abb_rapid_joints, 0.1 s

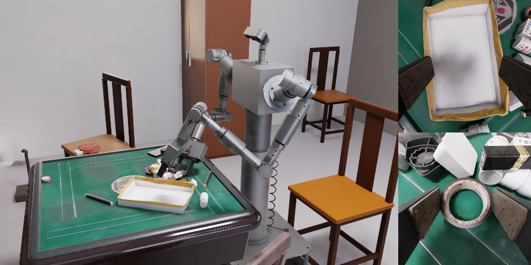R joints 103 -118 -110 -95 0 59 -1, 383 30 28, 55 43 -71, 61 -79 -1, 57. L joints 54 106 -84 -102 -18 100 2, 521 222 147, 35 -31 -88, -65 -76 1, 78. Camera 902 1674 862, -33 -88 -34, -94 35 0
T_ROB_R: MoveAbsJ [103.5,-118.1,-110.2,-95.3,-0.3,59.1,-1.1], vmax, fine, tool0;
T_ROB_R: g_MoveTo 57.5;
T_ROB_L: MoveAbsJ [53.8,106.2,-84.4,-101.8,-17.6,100.2,2.5], vmax, fine, tool0;
T_ROB_L: g_MoveTo 78.0;

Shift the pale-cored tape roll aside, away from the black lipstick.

T_ROB_R: MoveAbsJ [104.1,-116.9,-111.0,-94.9,0.1,58.9,-0.1], vmax, fine, tool0;
T_ROB_R: g_MoveTo 51.4;
